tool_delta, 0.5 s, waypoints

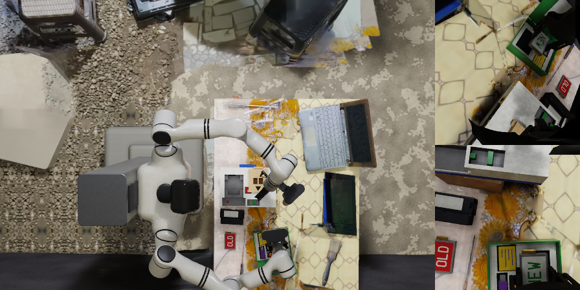R 224 1926 -455, 1 100 1, 99 -1 14, 47. L 156 1876 -256, -20 87 -45, -70 -45 -55, 0. Camera 1998, -1 100 -3, 100 1 0

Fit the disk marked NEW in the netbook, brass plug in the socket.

R578377451501499512486 L500500500500500500500
